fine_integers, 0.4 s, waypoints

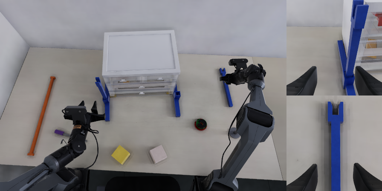R 516 -448 73, 37 0 -93, 8 -100 3, 44. L 293 244 193, 92 3 -39, 3 -100 0, 47. Camera 10 -6 937, 41 2 -91, 5 -100 0
51602,-44825,7284,30736,1263,5844,4444,29324,24398,19345,-26029,-378,-17213,4689

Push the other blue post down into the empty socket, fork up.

51396,-44837,7202,30949,1308,5703,4454,29174,24020,19065,-26327,-254,-17092,4776
